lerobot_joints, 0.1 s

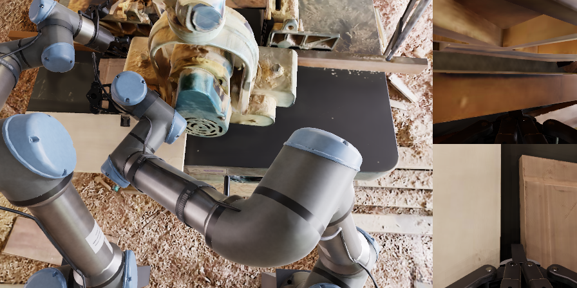R joints -32 -120 -89 -35 88 -37, 527 239 21, 27 35 -90, 96 1 29, 0. L joints -74 -122 -83 -63 56 12, 734 244 18, 17 -54 -83, 0 -84 55, 0. Camera 103 -94 878, 35 4 -94, 5 -100 -3
{"right_j1.pos": -32.2, "right_j2.pos": -120.4, "right_j3.pos": -89.1, "right_j4.pos": -34.5, "right_j5.pos": 87.9, "right_j6.pos": -36.8, "right_grip.pos": 0, "left_j1.pos": -74.1, "left_j2.pos": -122.0, "left_j3.pos": -83.4, "left_j4.pos": -63.4, "left_j5.pos": 55.8, "left_j6.pos": 11.8, "left_grip.pos": 0}

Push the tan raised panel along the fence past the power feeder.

{"right_j1.pos": -32.1, "right_j2.pos": -120.6, "right_j3.pos": -88.9, "right_j4.pos": -34.6, "right_j5.pos": 87.8, "right_j6.pos": -36.8, "right_grip.pos": 0, "left_j1.pos": -74.1, "left_j2.pos": -122.0, "left_j3.pos": -83.4, "left_j4.pos": -63.3, "left_j5.pos": 55.8, "left_j6.pos": 11.8, "left_grip.pos": 0}
